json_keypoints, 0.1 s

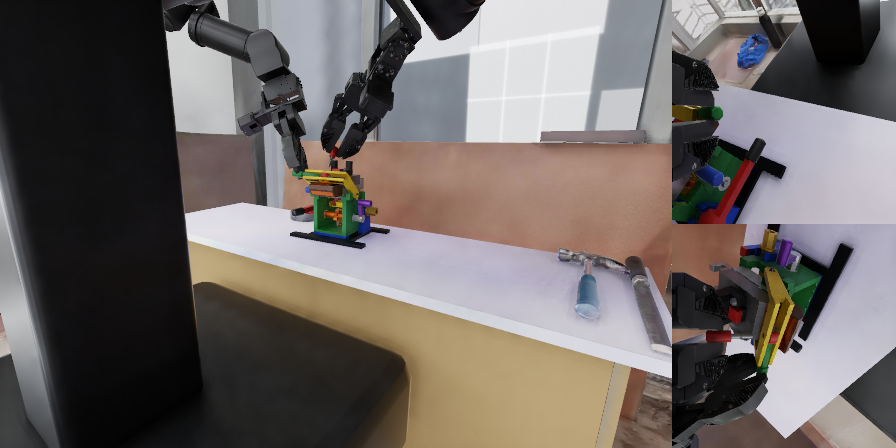R 267 -18 203, 17 63 -76, -62 66 42, 13. L 228 56 158, -39 -52 -76, 80 20 -56, 15. Camera -368 -459 231, 80 55 -25, 57 -82 0
{"right": {"points": [247.5, -94.1, 293.7, 277.4, -29.0, 196.0, 257.2, -7.3, 209.8]}, "left": {"points": [275.4, 119.1, 248.2, 242.1, 59.7, 147.8, 214.2, 52.7, 167.3]}}

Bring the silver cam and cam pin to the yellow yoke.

{"right": {"points": [247.6, -94.2, 293.6, 273.6, -24.8, 198.6, 261.2, -11.6, 207.1]}, "left": {"points": [273.9, 119.3, 249.2, 235.3, 57.8, 153.1, 219.2, 53.8, 164.2]}}
